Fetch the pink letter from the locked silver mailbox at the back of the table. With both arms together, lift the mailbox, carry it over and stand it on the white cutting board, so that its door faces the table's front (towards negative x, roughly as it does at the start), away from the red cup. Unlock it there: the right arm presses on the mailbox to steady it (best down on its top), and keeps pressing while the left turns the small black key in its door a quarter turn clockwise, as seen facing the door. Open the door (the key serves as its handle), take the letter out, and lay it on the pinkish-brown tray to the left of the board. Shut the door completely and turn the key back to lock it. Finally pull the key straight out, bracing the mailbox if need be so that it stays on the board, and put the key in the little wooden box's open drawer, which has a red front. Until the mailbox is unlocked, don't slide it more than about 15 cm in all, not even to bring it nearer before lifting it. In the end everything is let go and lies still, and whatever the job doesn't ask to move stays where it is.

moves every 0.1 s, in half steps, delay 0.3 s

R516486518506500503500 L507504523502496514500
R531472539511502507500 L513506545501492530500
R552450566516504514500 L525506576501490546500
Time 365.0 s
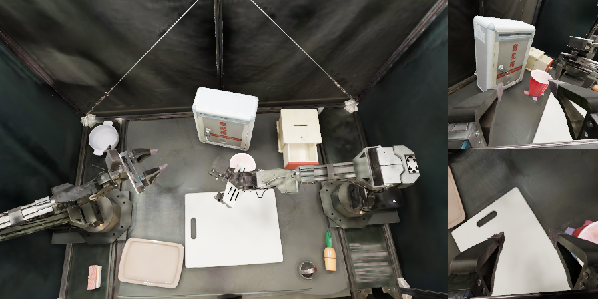C569 R495730304444582509542519589066 L450703325587507549549475417066

R567438591518508518500 L529504597500490554500
R583442605518516520500 L532504599498494551500
R556460570514512515500 L523498576498502530500
R561464571512514513500 L525496580495508527500
R578464580514518515500 L533496593490518521500
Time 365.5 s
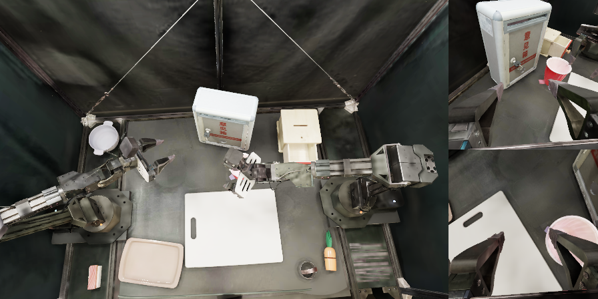C569 R507724317439577520545512589066 L456707338578536552558493419066

R599456603516524520500 L536494604486522516500
R595458606518524520500 L535490597488522503500
R586458601522522520500 L534486583494526497500
R567464589524516515500 L526484565499522492500
R554468580523512511500 L518478554501518490500
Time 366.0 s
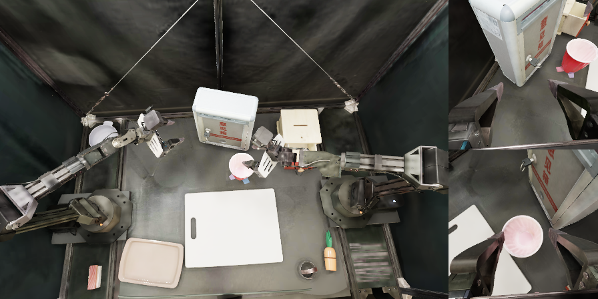C569 R525717336435566537556508583066 L462711356575554538545501411066

R540476564521508508500 L510476535503508492500
R530482551517506504500 L504476520503502494500
R516488530510504503500 L501474510503500494500
R508494515 L499476508504500496500
R502498504 L499476510505498495500
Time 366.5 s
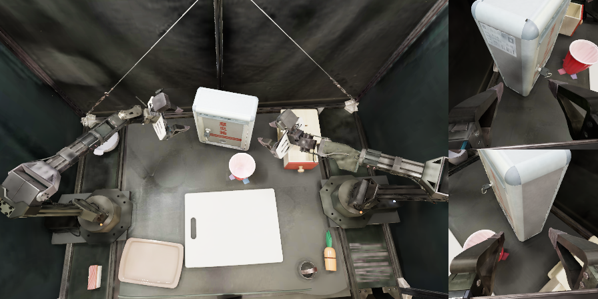C569 R536711353435553554563499578066 L467712365580553527533498406066

L499476510505498495500
L497480508
L496484504
L498488502
L500492500
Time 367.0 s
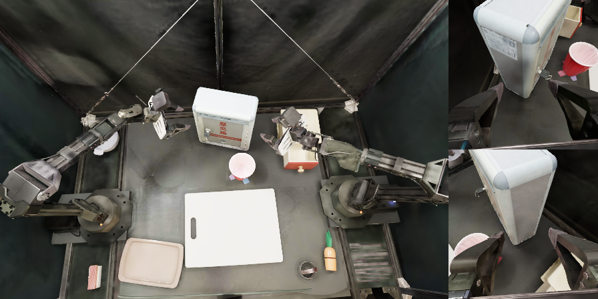C569 R537710354435552555563498578066 L467710366581552528533499406066

L500496500
hold
hold
hold
R485500506 L512502501
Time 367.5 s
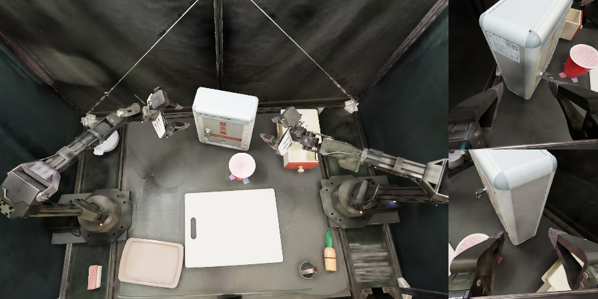C569 R537710354434552555563498577066 L467709366581551528533500406066

R467498508500504500500 L523500505500504500500
R449496510500506500500 L537506506498508500500
R434490508504504498500 L547510503498510502500
R434488506 L548512500498510502500
R440488507504502500500 L546510499498510500500
R452488506 L538510494496506500500
